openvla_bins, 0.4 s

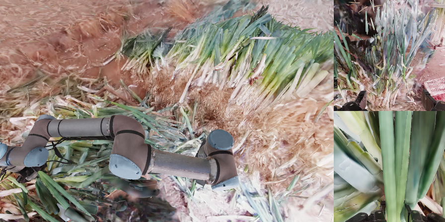R -646 323 896, -4 56 83, -59 66 -47, 31. L -553 507 253, -44 30 85, -52 68 -51, 88. Camera 1361, 0 -60 -80

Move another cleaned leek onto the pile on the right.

132 116 110 128 128 128 1 128 128 128 128 128 128 255
